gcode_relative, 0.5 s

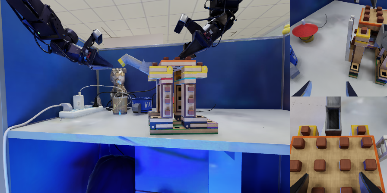R 382 -136 227, -2 77 -63, 100 2 -1, 56. L 452 114 219, 26 -90 -34, -96 -29 2, 38. Camera -54 -23 124, 100 1 -4, 1 -100 -1

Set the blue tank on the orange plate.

T1 G91 G1 X-10.2 Y-37.6 Z34.1 A-4.0 B0.3 C-6.8 S56.9
T2 G91 G1 X32.2 Y-14.8 Z-39.8 A6.6 B3.0 C10.1 S44.2
